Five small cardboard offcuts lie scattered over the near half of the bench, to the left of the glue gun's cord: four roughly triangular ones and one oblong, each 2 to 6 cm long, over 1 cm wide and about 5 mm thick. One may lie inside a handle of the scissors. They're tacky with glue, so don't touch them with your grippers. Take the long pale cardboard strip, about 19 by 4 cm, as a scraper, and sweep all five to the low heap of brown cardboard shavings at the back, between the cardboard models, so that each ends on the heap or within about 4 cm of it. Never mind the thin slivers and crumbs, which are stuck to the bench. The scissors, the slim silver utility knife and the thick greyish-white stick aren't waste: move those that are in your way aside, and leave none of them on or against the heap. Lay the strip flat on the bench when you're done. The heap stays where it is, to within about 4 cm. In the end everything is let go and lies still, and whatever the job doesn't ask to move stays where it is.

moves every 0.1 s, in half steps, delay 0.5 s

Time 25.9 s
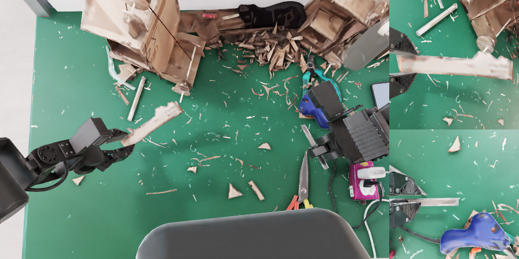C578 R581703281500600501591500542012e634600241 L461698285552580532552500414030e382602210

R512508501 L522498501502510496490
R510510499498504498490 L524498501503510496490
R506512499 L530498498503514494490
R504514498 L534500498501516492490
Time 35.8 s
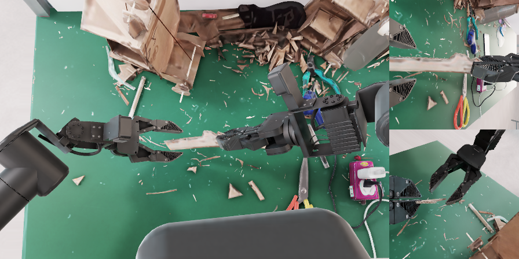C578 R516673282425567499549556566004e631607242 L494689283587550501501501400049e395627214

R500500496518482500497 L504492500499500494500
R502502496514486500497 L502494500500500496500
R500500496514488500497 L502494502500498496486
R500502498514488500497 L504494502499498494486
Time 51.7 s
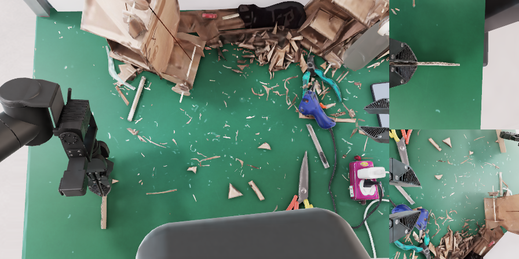C578 R590661293439576521533500595039e638557212 L445708253503583445400500495007e395617243

L532498498
L522498499
L520498500
L526500499
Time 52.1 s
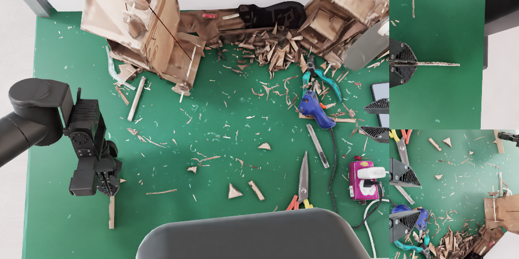C578 R590661293439576521533500595039e638557212 L449708253503583445400500495007e397618244

L532498500
L532498498498498498500e510500515
L522498499e506496513
L520498502
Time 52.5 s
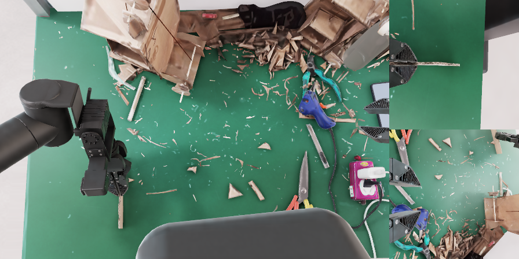C578 R590661293439576521533500595039e638557212 L454708253503584445400500494007e398619245

L527498503
L532498502
L532498502
L520498502
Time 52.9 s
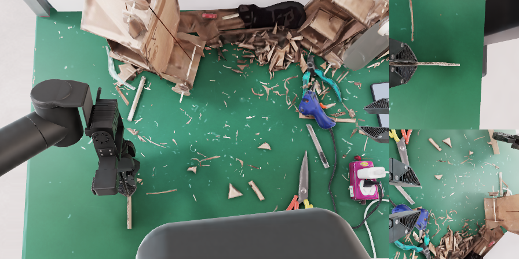C578 R590661293439576521533500595039e638557212 L459708253504583444400500493007e400620247

L520498500
L526498501
L534498502
L530498500
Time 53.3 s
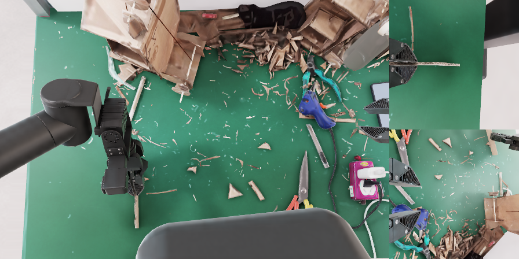C578 R590661293439576521533500595039e638557212 L464708254504583444400500493007e402621248

L520498500e506494513
L520498500e506494515
L525498503
L533498504
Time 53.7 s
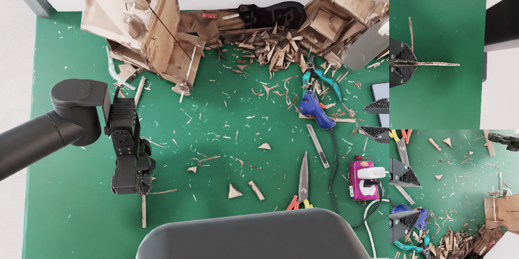C578 R590661293439576521533500595039e638557212 L470708254504583444400500493007e405623250

L531498502
L518498502
L518498502
L525498503
